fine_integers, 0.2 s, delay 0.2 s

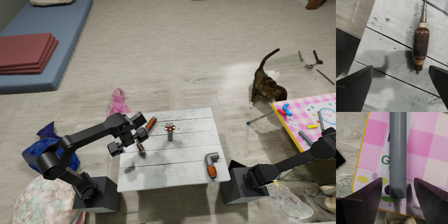R 147 -807 31, 32 12 -94, 32 -95 -2, 39. L 175 189 102, 0 1 -100, 46 -89 -1, 69. Camera -167 13 902, 56 -2 -83, -6 -100 -1
14749,-80724,3090,-29848,-4877,-5213,3855,17528,18858,10241,-30405,-7489,-26,6880

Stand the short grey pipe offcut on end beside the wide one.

14865,-80743,2462,-29826,-4875,-5209,3924,17534,18866,10255,-30393,-7512,-31,7024
